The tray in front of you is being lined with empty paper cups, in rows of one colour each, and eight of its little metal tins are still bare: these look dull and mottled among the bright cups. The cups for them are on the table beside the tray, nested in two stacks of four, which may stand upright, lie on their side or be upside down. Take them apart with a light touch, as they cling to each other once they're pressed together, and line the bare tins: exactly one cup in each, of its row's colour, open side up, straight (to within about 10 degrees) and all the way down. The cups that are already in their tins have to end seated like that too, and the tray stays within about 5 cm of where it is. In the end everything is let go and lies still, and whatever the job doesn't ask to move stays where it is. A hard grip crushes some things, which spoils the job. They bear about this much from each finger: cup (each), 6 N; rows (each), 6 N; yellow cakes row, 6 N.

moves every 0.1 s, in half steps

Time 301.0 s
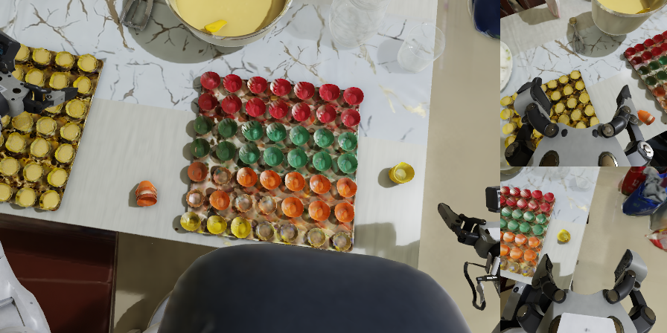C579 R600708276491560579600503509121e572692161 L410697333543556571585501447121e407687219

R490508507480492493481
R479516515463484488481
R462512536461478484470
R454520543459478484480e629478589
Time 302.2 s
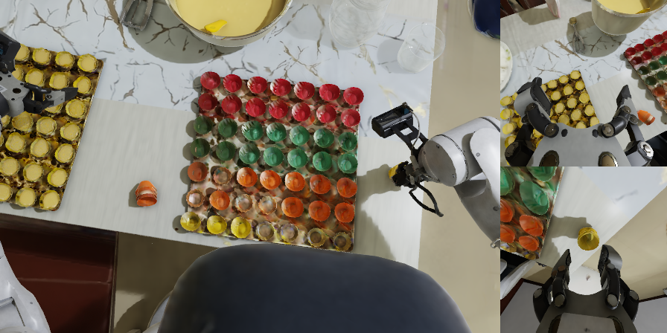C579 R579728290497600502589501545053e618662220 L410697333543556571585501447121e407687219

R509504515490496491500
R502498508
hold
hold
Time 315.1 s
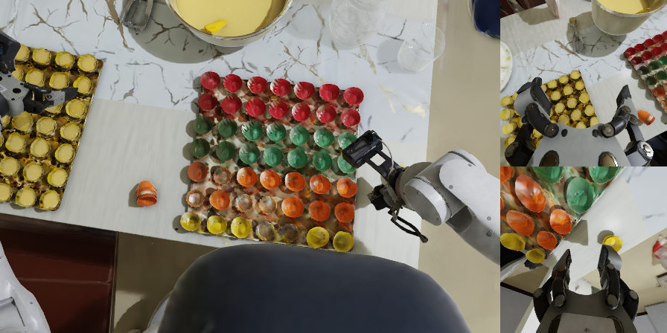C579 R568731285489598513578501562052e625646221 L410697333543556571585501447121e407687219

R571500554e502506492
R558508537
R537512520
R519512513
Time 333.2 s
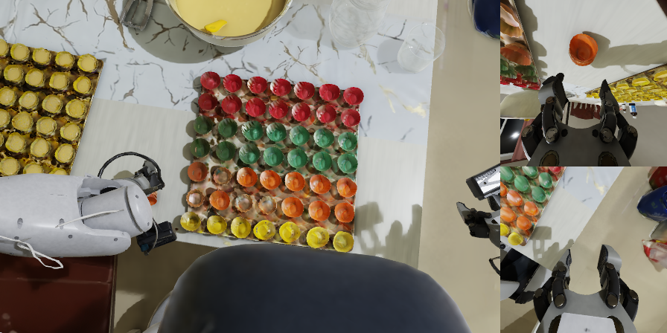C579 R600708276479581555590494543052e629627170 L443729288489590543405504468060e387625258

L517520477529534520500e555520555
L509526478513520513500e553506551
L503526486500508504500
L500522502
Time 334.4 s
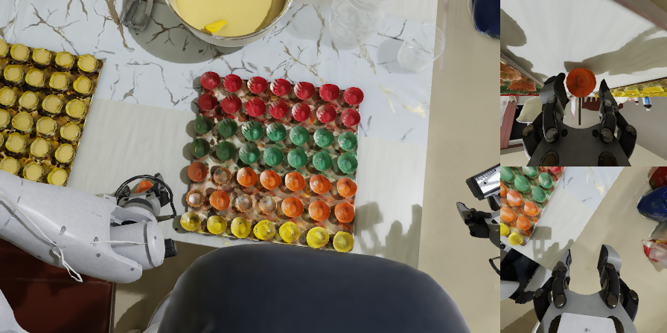C579 R600708276479581555590494543052e629627170 L444740285489584553402500480056e400630269

L502502498500500500495e512496509
L502500500500500500495
L500500500500500498495
L500500500500500498495
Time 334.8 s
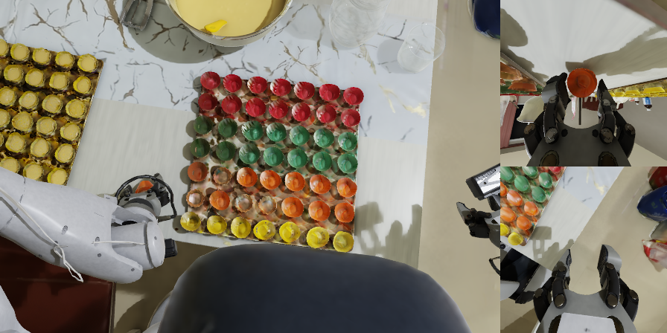C579 R600708276479581555590494543052e629627170 L444740285489584553402500480049e401629270

L500502498498500500495
L500500498498500500495
L502500500500500500495
L500500498500500500495
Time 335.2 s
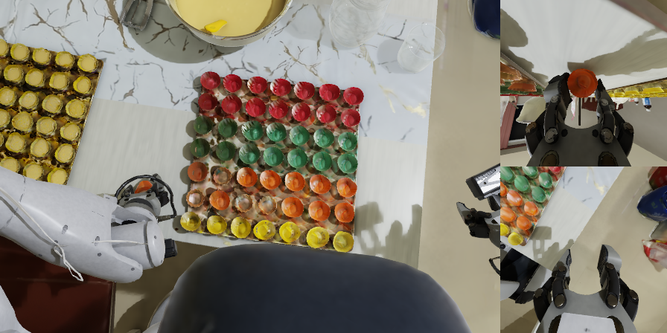C579 R600708276479581555590494543052e629627170 L444740285489584553402500480042e401629270

L500500498500500500495
L500500498500500500495
L500500500500500500495
L500500498500500500495
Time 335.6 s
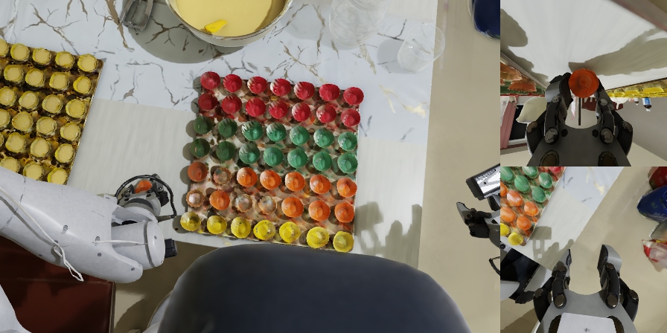C579 R600708276479581555590494543052e629627170 L444740285489584553402500480039e401629270

L500500498500500500495
L500494498496496496509
L500488500492490492500
L498482504483480483500
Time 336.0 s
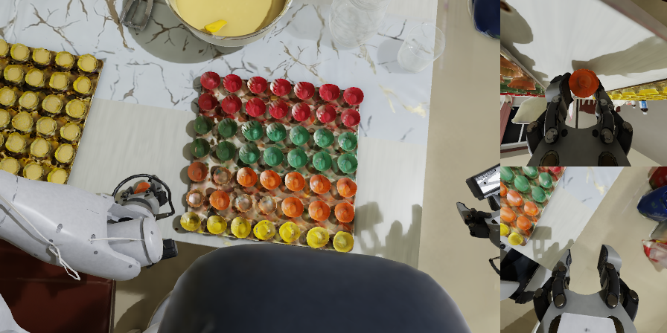C579 R600708276479581555590494543052e629627170 L444740284490588547403503475039e398627268

L500480504475472475500
L499480510474466470500
L499484510472464468500
L495486514472462468500
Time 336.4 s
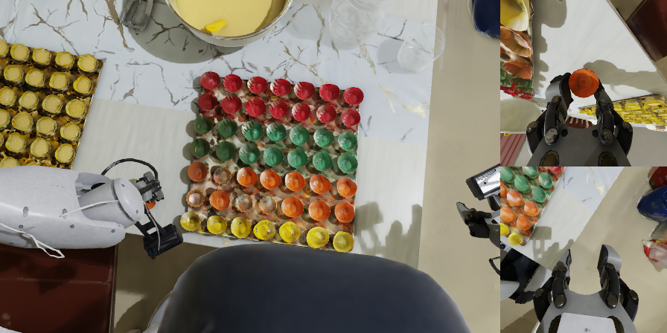C579 R600708276479581555590494543052e629627170 L444737282502597524414514450039e389620260

L495488512472462466500
L495494512472462466500
L495498510472462468500
L495498510470462468500
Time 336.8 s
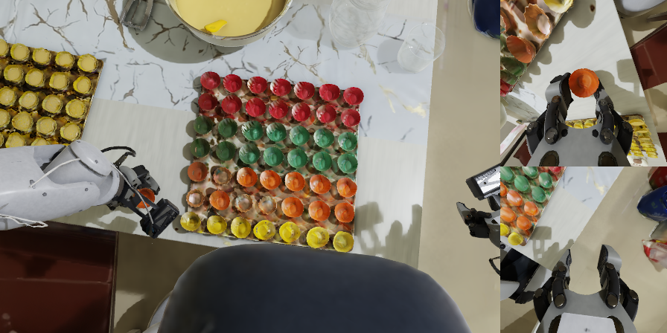C579 R600708276479581555590494543052e629627170 L445737282523597504435518426039e382620252

L498498508470462468500
L496502506470462470500
L496504502468464468500
L496508502468464468500e492528492
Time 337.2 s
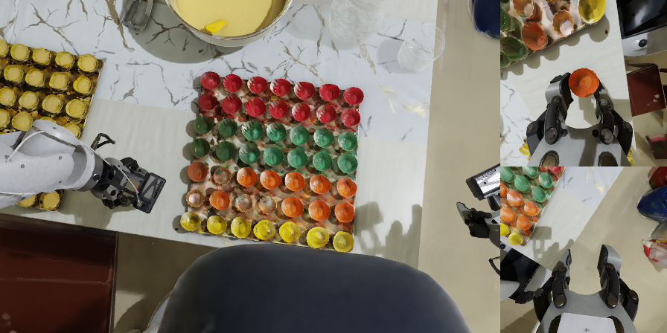C579 R600708276479581555590494543052e629627170 L446736281547588490461510408039e381622250

L494512502468462470500e496532496
L496518500477472479500
L494522502487484489500
L500518502494494494500
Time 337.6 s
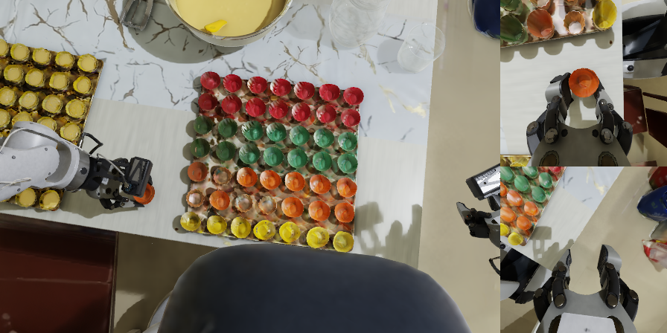C579 R600708276479581555590494543052e629627170 L445740281560579487478500402039e381627250

L498518504
L500512502
L500506502
L500502504500500500521
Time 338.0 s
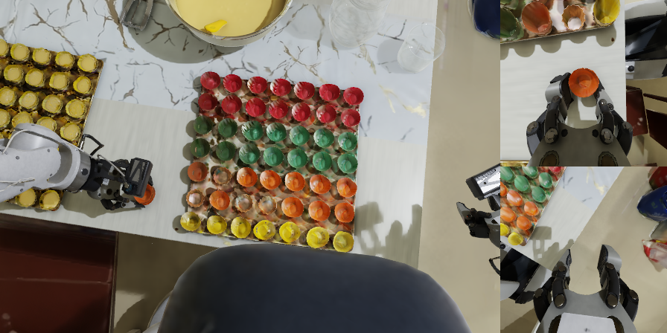C579 R600708276479581555590494543052e629627170 L445742281561578487478500402042e382628251

L500502504500500500521
L498492504500500500513
L498484504
L494468506
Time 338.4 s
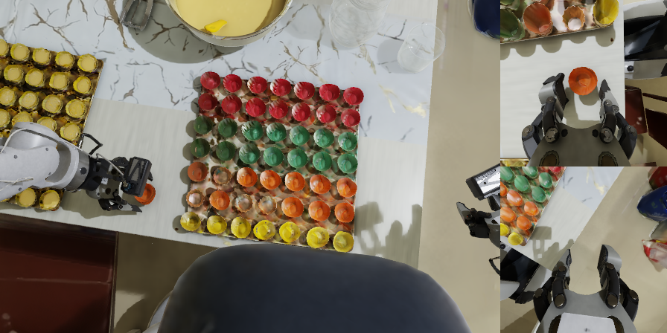C579 R600708276479581555590494543052e629627170 L445740281560578486478500402059e381627251

L492458506
L496466508
L500480506
L500484504500490506500
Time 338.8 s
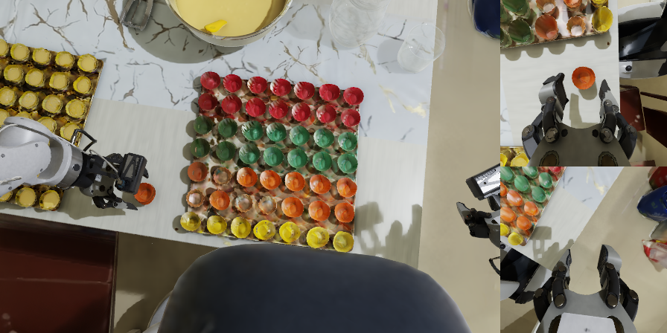C579 R600708276479581555590494543052e629627170 L444735281560579487480499402059e379625246

L500484504499482512500
L504482502497472516500
L504482504497462520500
L504480504497460522496
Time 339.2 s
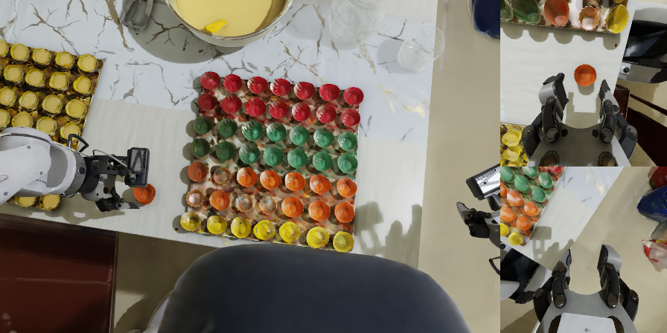C579 R600708276479581555590494543052e629627170 L443733282551586497500496400059e376624241

L506478502497462520500
L508480502497462520495
L508482500495460522500
L508486500497478512500
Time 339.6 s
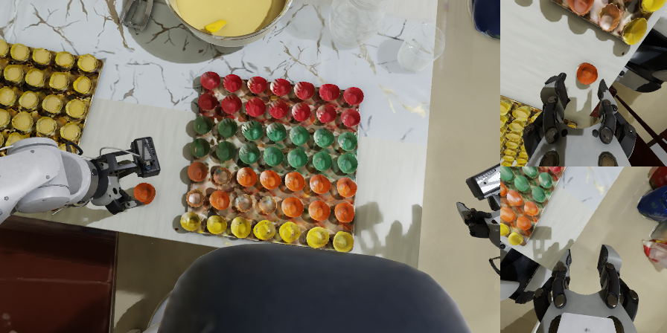C579 R600708276479581555590494543052e629627170 L444730282534594507532495406053e374623237

L510490501
L502496504
L502496504
L502496504
L502496504
L500498504
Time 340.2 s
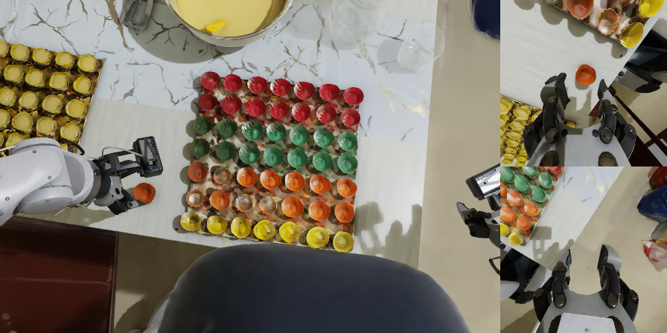C579 R600708276479581555590494543052e629627170 L444729282534594507533495406053e374623238

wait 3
L502496500497484510500
L504494500495466520500
L516494495495464522500
L518498493495464524500
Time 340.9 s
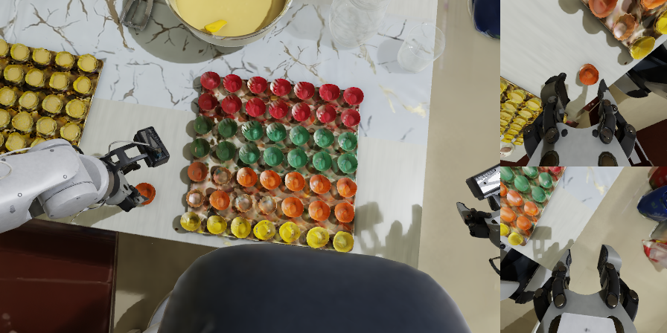C579 R600708276479581555590494543052e629627170 L444729283517598511557500418053e376622242

L517506491495480514500
L513512491
L502510494
L500506498
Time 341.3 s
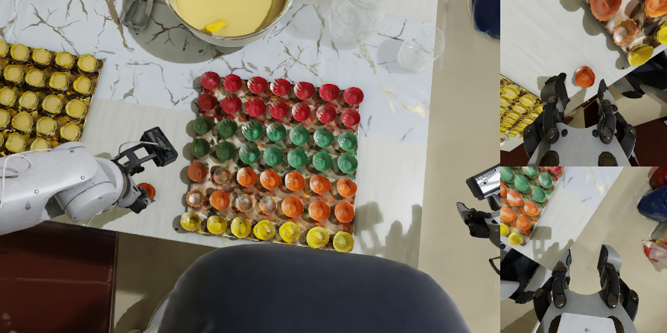C579 R600708276479581555590494543052e629627170 L446730282513599511560500420053e379622247

hold
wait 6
L502508496
L504516494
L502520492500500500495
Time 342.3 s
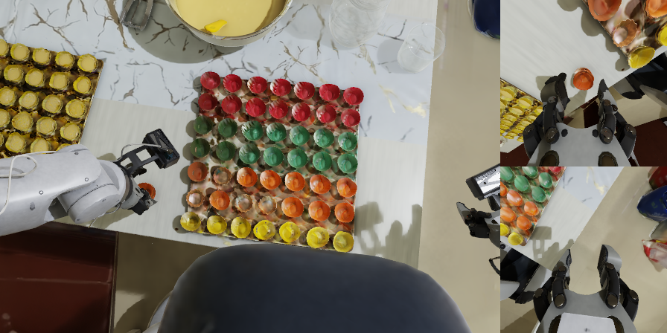C579 R600708276479581555590494543052e629627170 L447732282514598511561500420052e380622249

L500522494500500502495
L500518496498500502495
L500512498498500500495
L500504500500500500495
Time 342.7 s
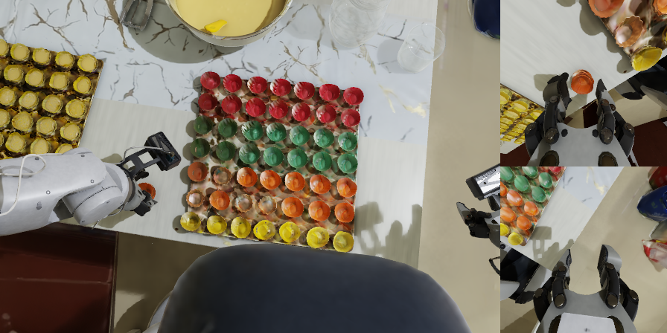C579 R600708276479581555590494543052e629627170 L447735281513599510561500421045e381623251

L500500500500500500495
L502498500500500500495
L502498500500500500495
L502496500500500500495
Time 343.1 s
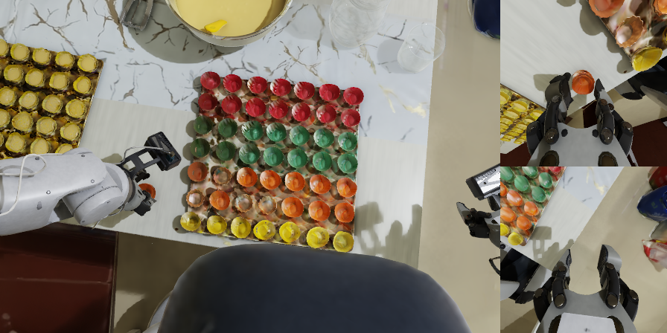C579 R600708276479581555590494543052e629627170 L447735281513599510561500421039e381623251

L500496500500500500495
L500494500500502500495
L502494500500502500495
L502490500500500500495
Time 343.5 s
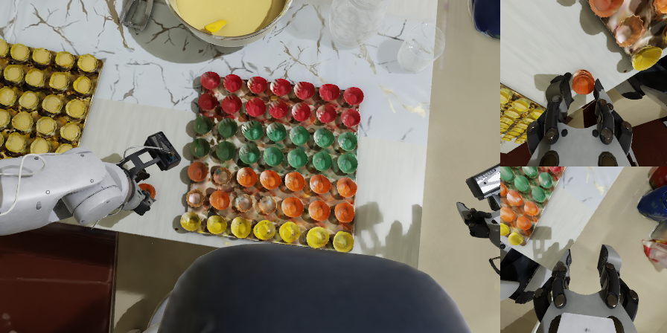C579 R600708276479581555590494543052e629627170 L447735281513599510561500421037e381623250

L502484500500500500509
L504470500
L504458500
L530452502
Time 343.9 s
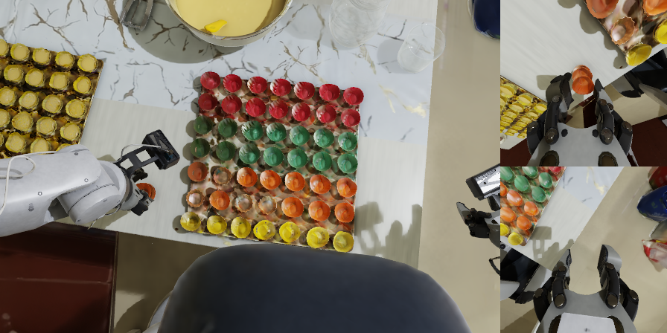C579 R600708276479581555590494543052e629627170 L448729281512599510561500421037e380622249

L552452501
L572468498e528504540
L578488496e539514552
L583502491
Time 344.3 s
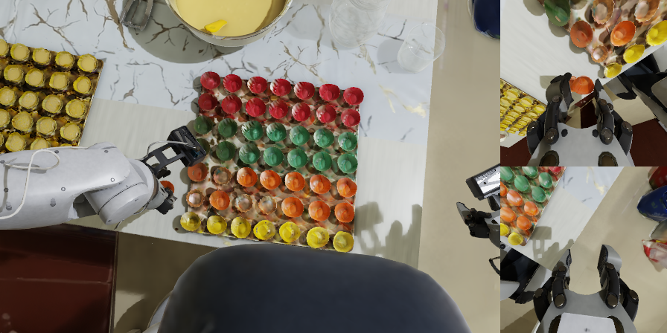C579 R600708276479581555590494543052e629627170 L461724281512599510562501421037e386622257

L579506492
L560522497
L542538496
L520534495
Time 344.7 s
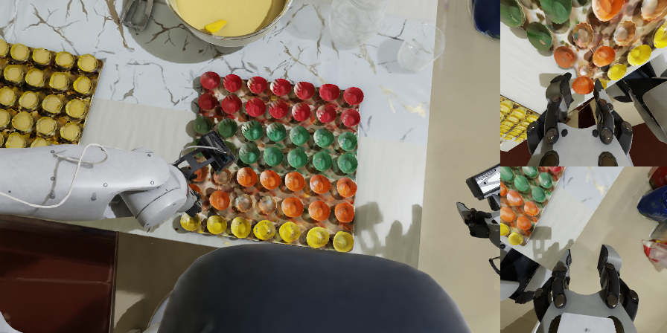C579 R600708276479581555590494543052e629627170 L472729280513599510561501421037e395626266

L506524496
L500510502
L500504500
hold
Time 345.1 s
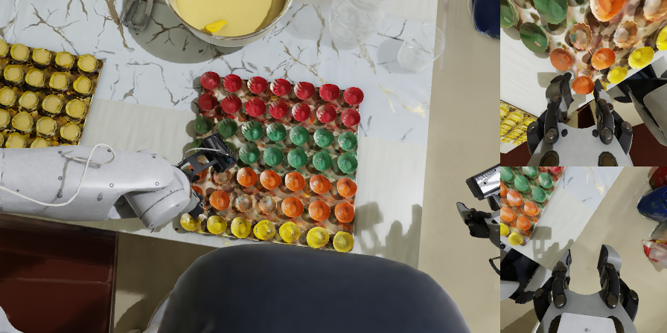C579 R600708276479581555590494543052e629627170 L473731280513599510561500421037e397628267

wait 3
L502512502
L504526502
L502526498
L500522498
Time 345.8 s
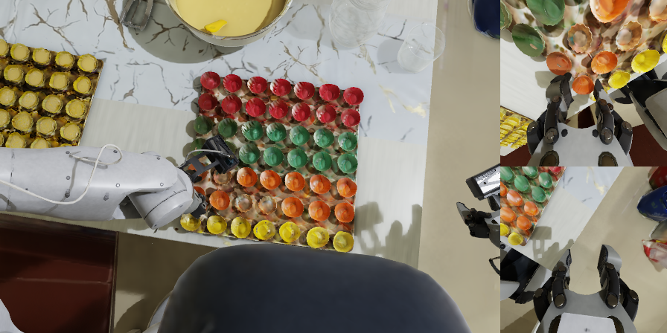C579 R600708276479581555590494543052e629627170 L473735280513599510561500421037e398630268

L498514500500500500514
L498508498500500500506
L500492498
L500480500
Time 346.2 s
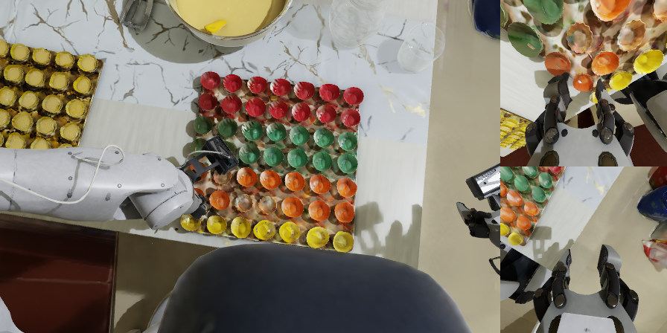C579 R600708276479581555590494543052e629627170 L473736280513599510561500421044e398630268

L488470501
L478468503
L452478503500500500505
L432488502500500500505
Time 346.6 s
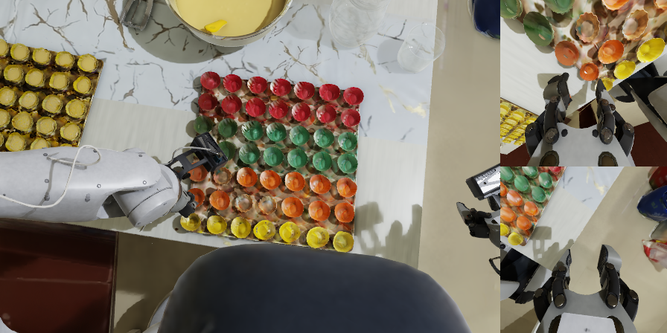C579 R600708276479581555590494543052e629627170 L469731280513599510560500420045e393627264

L422494504500498500507e438494434
L422496504500498500505e442498431
L430500502
L438502501
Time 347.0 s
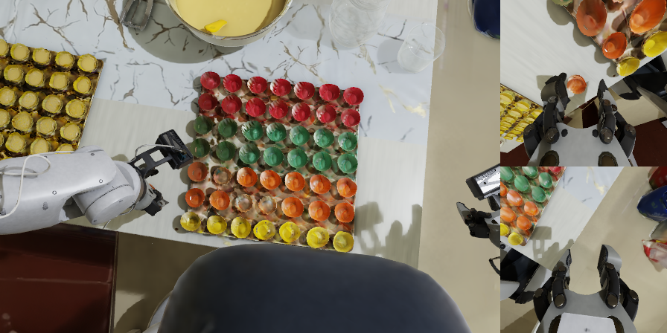C579 R600708276479581555590494543052e629627170 L452731281513599510561500421052e381625251

L460504502
L474508503
L490504501
L496502500
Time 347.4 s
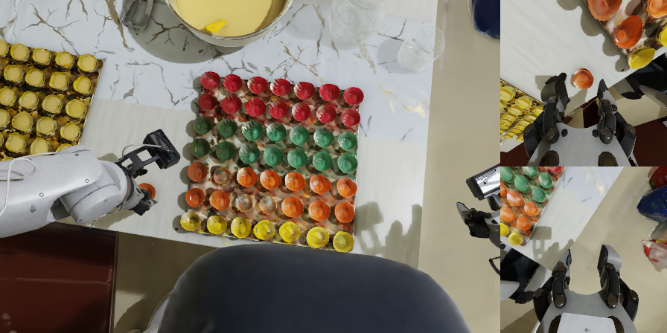C579 R600708276479581555590494543052e629627170 L447732281513599511561500421052e379625247

hold
hold
L498508498
L496516496
L496520496500500500495
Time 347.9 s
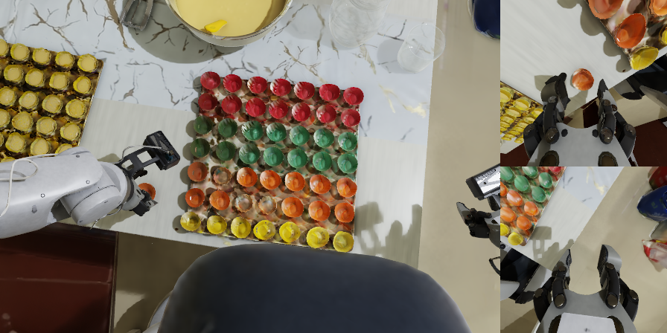C579 R600708276479581555590494543052e629627170 L447734281513599511561500421052e379626248

L498520496500500500495
L498518498500500502495
L498514498
L500506500500502500495
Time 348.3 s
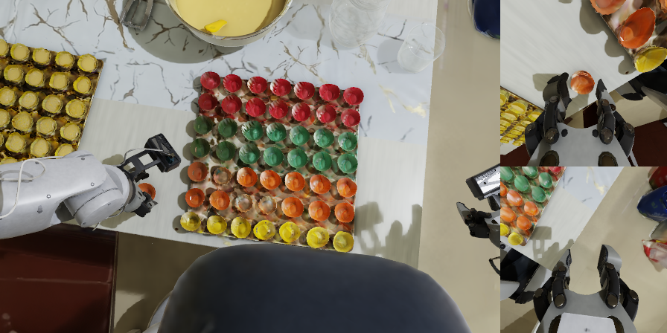C579 R600708276479581555590494543052e629627170 L447737281513599511561501421046e380626249

L500500500498500500495
L500498500500500500495
L500496500500500500495
L500496500500500500495
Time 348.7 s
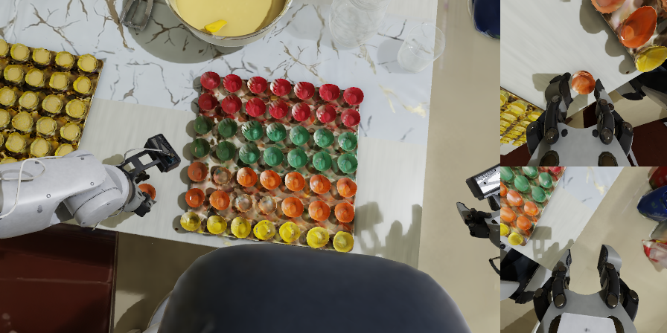C579 R600708276479581555590494543052e629627170 L447737281513599510561500421040e380626249

L502496500500500500495
L502494500500500500495
L502494500500500500495
L500490500500500500509
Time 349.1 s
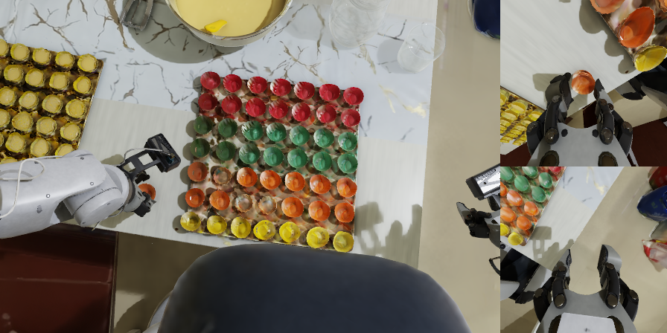C579 R600708276479581555590494543052e629627170 L447736281513599510561500421038e380626249

L500486500
L504472502
L506460502
L532456510
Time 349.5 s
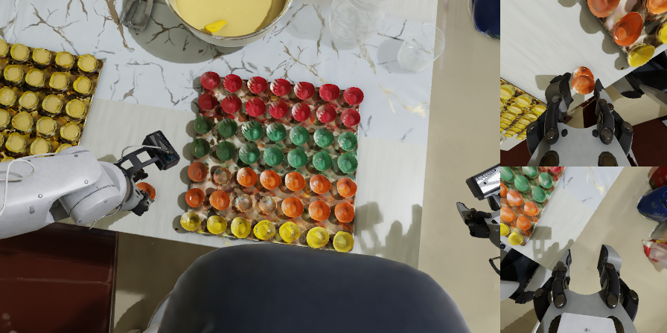C579 R600708276479581555590494543052e629627170 L448730281512599510562500421039e380625248

L557458517
L581474523
L591492525e554518569
L595500525e562528570
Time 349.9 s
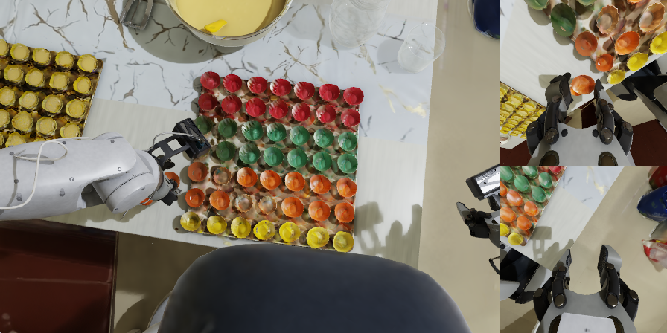C579 R600708276479581555590494543052e629627170 L464726286512599511561501421039e388626259

L595502521
L595504523
L593508523
L571522518
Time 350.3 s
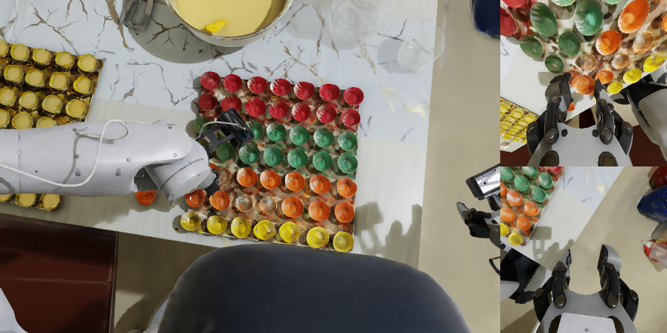C579 R600708276479581555590494543052e629627170 L482727290513599511561501421039e402630271

L549534511
L524534505
L510524501e508524500
L502514500e498518496
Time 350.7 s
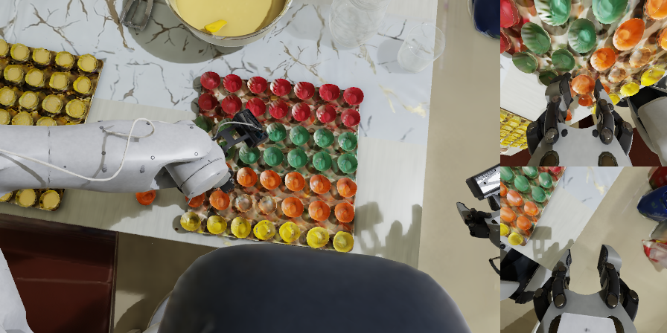C579 R600708276479581555590494543052e629627170 L487732291513599511561501421039e408634273

L500506498
hold
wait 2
L498510500
L500516498
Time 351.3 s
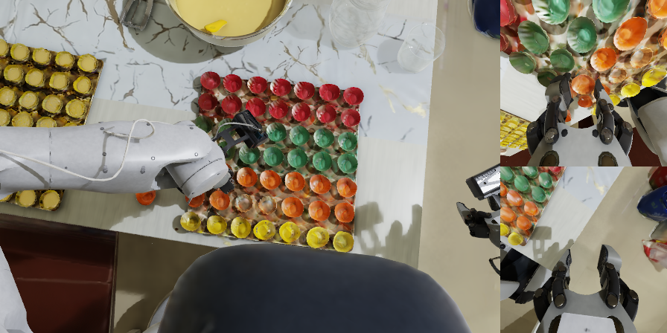C579 R600708276479581555590494543052e629627170 L487733292513599510561500421039e408636273

L502520498
L502522498
L500514498500502500514
L500508498500502500505
